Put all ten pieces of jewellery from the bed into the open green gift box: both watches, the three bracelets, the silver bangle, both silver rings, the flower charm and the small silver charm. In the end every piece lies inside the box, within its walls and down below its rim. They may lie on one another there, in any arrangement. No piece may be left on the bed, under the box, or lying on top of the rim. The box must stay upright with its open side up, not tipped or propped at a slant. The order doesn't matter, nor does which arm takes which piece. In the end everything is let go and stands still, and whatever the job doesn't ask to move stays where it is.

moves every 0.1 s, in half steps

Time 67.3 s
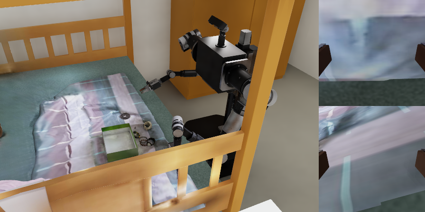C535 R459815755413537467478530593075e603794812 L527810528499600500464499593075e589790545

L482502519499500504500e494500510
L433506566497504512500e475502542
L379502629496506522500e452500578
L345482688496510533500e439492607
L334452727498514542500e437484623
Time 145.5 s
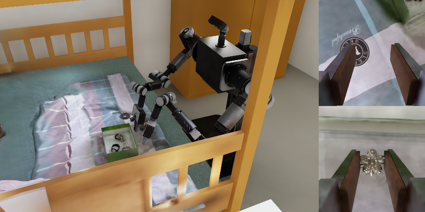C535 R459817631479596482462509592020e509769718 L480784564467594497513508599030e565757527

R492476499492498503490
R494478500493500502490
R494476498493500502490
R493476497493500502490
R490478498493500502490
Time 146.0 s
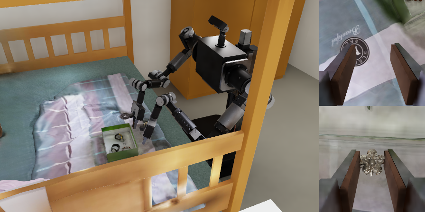C535 R457811631477594475462515591020e508770720 L480784564467594497513508599030e565757527

R490478498493500502490e483502515
R491476496491500501490e483502517
R488476497492500503490
R490478498492500503490
R491478496493498502490
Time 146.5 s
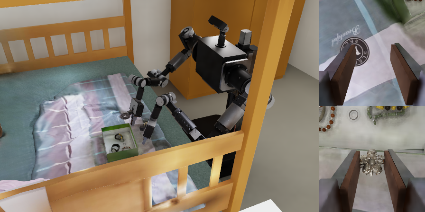C535 R455804630476591468461521589020e505771723 L480784564467594497513508599030e565757527

R491478496493498502490
R488476497493500502490
R494488500
hold
hold
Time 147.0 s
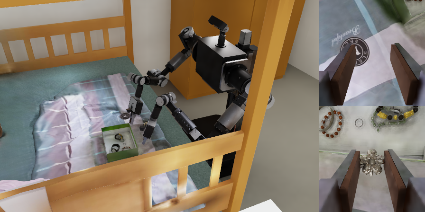C535 R453801629475590464460524588020e504771724 L480784564467594497513508599030e565757527

hold
R490510494e499500502
R464540482497500501490e496496500
R441570475496500505490e494494500
R435584481498502506490e492490499
R442580490e491488496
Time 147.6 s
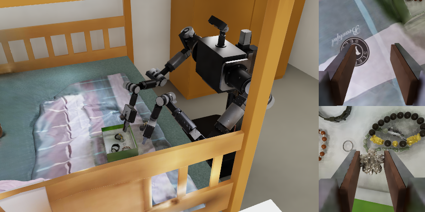C535 R440816624472588462460525588020e503769724 L480784564467594497513508599030e565757527

R462554498501500503490e493490495
R487518499e498498499
hold
hold
hold
hold
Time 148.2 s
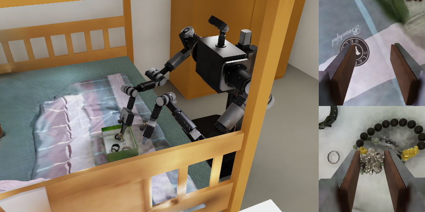C535 R436821624471588462460524588020e502768723 L480784564467594497513508599030e565757527

R500500500500500500526
R500500500500500500526
R500492500500500500514
R500484500
R500490500
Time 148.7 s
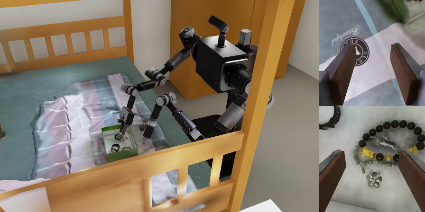C535 R437819624471588462459524588045e502767723 L480784564467594497513508599030e565757527

hold
hold
hold
R507492505e501502503
R526472517503496497500e501508509
R544454530509492495500e500510511
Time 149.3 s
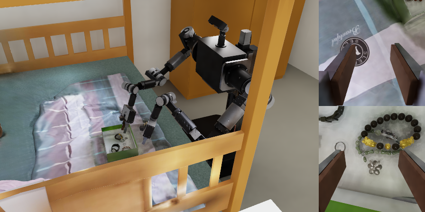C535 R441814627474589464458523588045e502769724 L480784564467594497513508599030e565757527

R553446540510492495500e501512513
R550452541510494497500e501514513
R532470528504496500500e500510511
R511490511e500504504
hold
